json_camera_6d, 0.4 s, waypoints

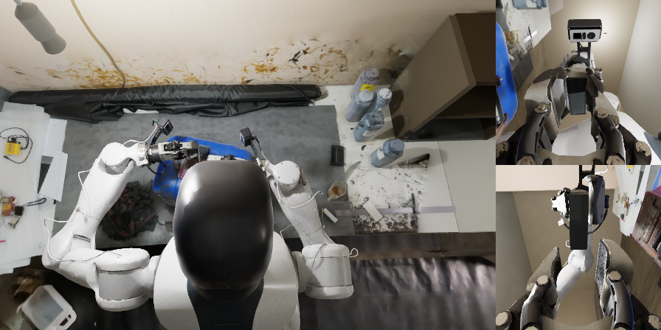R -119 -14 1016, -97 -23 7, -1 31 95, 39. L -171 -59 1031, 98 -17 6, 1 -32 -95, 20. Camera 1351, 1 -31 -95
{"right": {"position": [-0.119, -0.014, 1.016], "rotation": [0.235, -0.923, 0.304, -0.008, 0.311, 0.950], "gripper": 0.039}, "left": {"position": [-0.171, -0.059, 1.031], "rotation": [-0.178, -0.933, 0.314, 0.008, -0.321, -0.947], "gripper": 0.020}}

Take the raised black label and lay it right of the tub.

{"right": {"position": [-0.150, -0.013, 1.014], "rotation": [0.235, -0.915, 0.329, -0.006, 0.337, 0.942], "gripper": 0.040}, "left": {"position": [-0.171, -0.059, 1.031], "rotation": [-0.178, -0.933, 0.314, 0.008, -0.321, -0.947], "gripper": 0.007}}
